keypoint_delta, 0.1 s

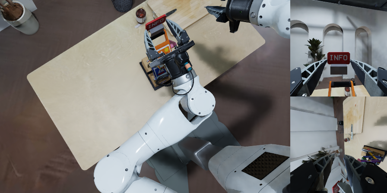R 184 463 360, -50 65 58, 31 75 -58, 24. L 35 475 288, -47 -20 86, 88 -1 48, 65. Camera 903, 0 99 17, 100 0 0

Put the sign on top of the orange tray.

R500500500500501500500501500 L502508501465499480535499518
